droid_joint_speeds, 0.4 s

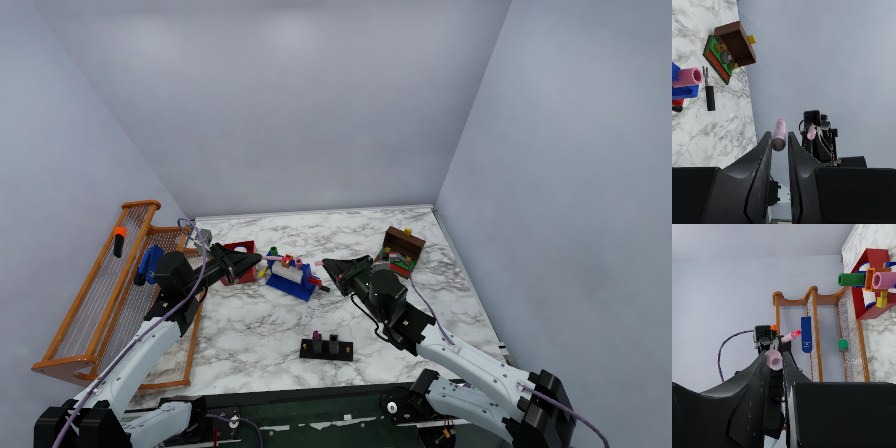R joints 42 54 38 14 13 87, 281 -65 304, 87 48 -5, -3 -6 -100, 11. L joints -7 68 45 17 42 -75, 328 127 288, 66 -74 -7, -10 -18 98, 12. Camera -111 -68 879, 67 -4 -74, -8 -100 -2

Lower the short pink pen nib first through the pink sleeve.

[0.19, -0.26, 0.11, -0.79, 0.24, -0.09, 1.00, -0.11, 0.10, 0.33, -0.50, -0.10, 0.55, 1.00]
